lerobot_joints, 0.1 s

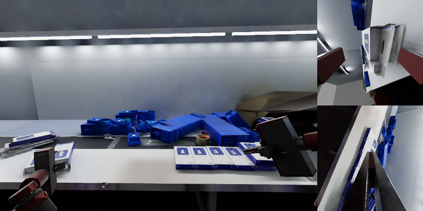R joints 165 -77 -73 -105 46 130 -100, 558 -315 176, 71 50 -50, 41 29 87, 0. L joints -127 -66 142 -122 27 99 28, 676 454 71, 90 36 -26, -24 -10 -97, 91. Torso joints 233. Base. Camera 70 0 432, 98 -1 -18, -1 -100 -1
{"right_j1.pos": 165.2, "right_j2.pos": -77.2, "right_j3.pos": -73.0, "right_j4.pos": -105.4, "right_j5.pos": 45.8, "right_j6.pos": 130.3, "right_j7.pos": -100.4, "right_grip.pos": 0, "left_j1.pos": -127.0, "left_j2.pos": -65.7, "left_j3.pos": 141.7, "left_j4.pos": -122.5, "left_j5.pos": 27.4, "left_j6.pos": 99.5, "left_j7.pos": 27.8, "left_grip.pos": 99, "t1.pos": 233.5, "forward.pos": 0.0, "left.pos": 0.0, "turn_left.pos": 0.0}

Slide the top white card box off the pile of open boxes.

{"right_j1.pos": 165.2, "right_j2.pos": -77.2, "right_j3.pos": -73.0, "right_j4.pos": -105.4, "right_j5.pos": 45.8, "right_j6.pos": 130.3, "right_j7.pos": -100.4, "right_grip.pos": 0, "left_j1.pos": -125.9, "left_j2.pos": -65.4, "left_j3.pos": 141.7, "left_j4.pos": -121.5, "left_j5.pos": 28.0, "left_j6.pos": 97.9, "left_j7.pos": 27.1, "left_grip.pos": 100, "t1.pos": 233.5, "forward.pos": -0.2, "left.pos": 0.0, "turn_left.pos": 0.0}
